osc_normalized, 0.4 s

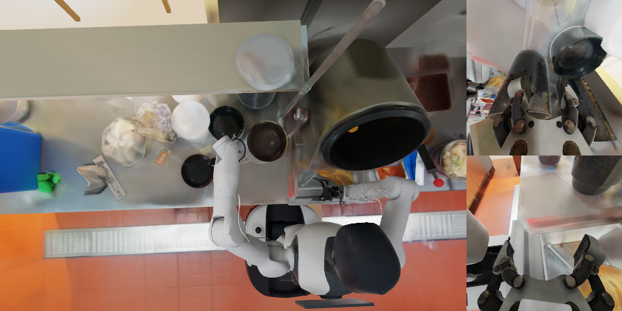R 262 -49 73, 12 94 -33, 99 -12 0, 121. L 484 404 293, 10 -7 -99, 80 60 4, 54. Camera 367 400 1579, 7 0 -100, -3 -100 0

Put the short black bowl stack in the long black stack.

[0.000, 0.000, 0.000, 0.000, 0.000, 0.000, -1.00, 0.162, -0.017, -0.250, -0.030, -0.054, -0.064, 0.09]
